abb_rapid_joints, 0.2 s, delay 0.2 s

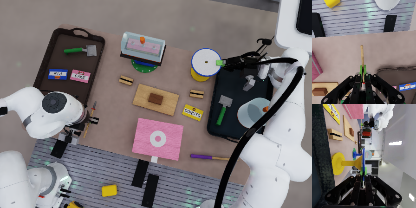R joints -3 55 -12 -69 86 69 145, 686 -265 125, -14 99 -2, 0 2 100, 8. L joints -57 -35 32 -161 23 129 140, 303 259 75, 0 0 -100, 3 100 0, 7. Camera 232 -73 1048, 21 5 -98, 22 -98 0
T_ROB_R: MoveAbsJ [-3.0,55.1,-11.8,-69.0,85.7,69.1,144.9], vmax, fine, tool0;
T_ROB_R: g_MoveTo 8.0;
T_ROB_L: MoveAbsJ [-56.7,-35.5,32.3,-161.3,23.3,129.0,139.8], vmax, fine, tool0;
T_ROB_L: g_MoveTo 7.3;

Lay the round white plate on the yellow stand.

T_ROB_R: MoveAbsJ [-3.0,55.7,-11.7,-68.7,85.6,69.3,144.4], vmax, fine, tool0;
T_ROB_R: g_MoveTo 0.0;
T_ROB_L: g_MoveTo 0.2;
